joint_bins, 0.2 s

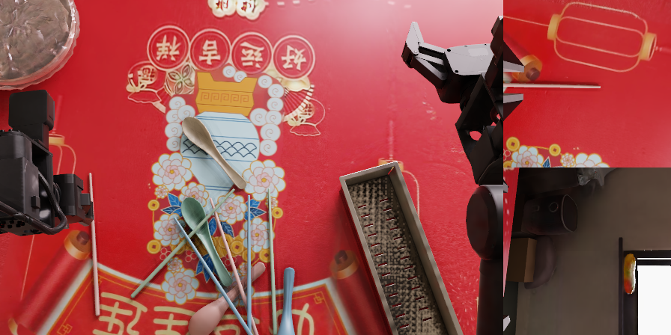R joints -2 -7 0 -116 -8 39 6, 565 -218 223, 95 16 -27, 16 -99 -1, 107. L joints 1 54 -14 -115 137 50 88, 286 283 92, 1 0 -100, 21 -98 0, 22. Camera 151 17 851, 29 2 -96, 7 -100 0

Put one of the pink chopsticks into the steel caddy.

128 128 128 128 128 128 128 255 128 127 129 127 126 129 125 52
